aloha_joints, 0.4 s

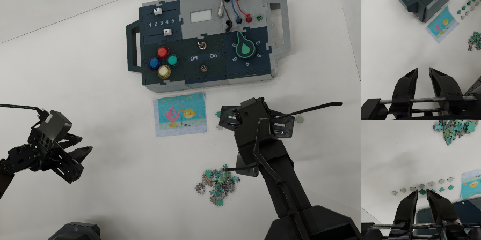R joints 23 25 25 1 39 -148, 343 -140 39, 0 4 -100, 15 99 4, 20. L joints 4 -11 51 -23 37 57, 282 265 137, 24 -22 -94, -61 -79 3, 30. Camera 292 -200 859, 7 29 -95, 2 -96 -29
[0.067, -0.191, 0.895, -0.404, 0.654, 1.002, 0.44, 0.401, 0.435, 0.438, 0.019, 0.680, -2.589, 0.30]

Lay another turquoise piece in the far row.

[0.067, -0.191, 0.895, -0.404, 0.654, 1.002, 0.44, 0.316, 0.499, 0.365, -0.002, 0.690, -2.822, 0.21]
